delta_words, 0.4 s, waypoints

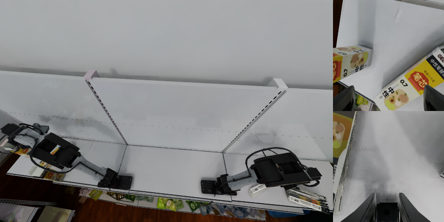R 663 849 148, 29 95 10, 33 0 -95, 24. L -763 721 313, -45 87 19, 89 41 19, 69. Camera 882, 0 78 62, 100 0 0

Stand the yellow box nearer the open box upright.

R right 0 tipaway 0 close 3 L right 3 down 43 near 12 tipnear 18 cw 23 tipright 9 open 1
